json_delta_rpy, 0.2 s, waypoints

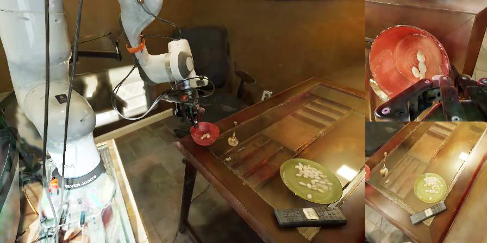R 432 97 65, 5 -29 -96, -24 93 -29, 4. Camera 100 -485 577, 34 73 -59, 89 -45 -3

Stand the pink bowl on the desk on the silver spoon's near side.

{"arm": {"position": {"x": -9.9, "y": 0.6, "z": -5.7}, "rotation": {"roll": -0.8, "pitch": -1.2, "yaw": 0.0}, "grip": 0.00}}
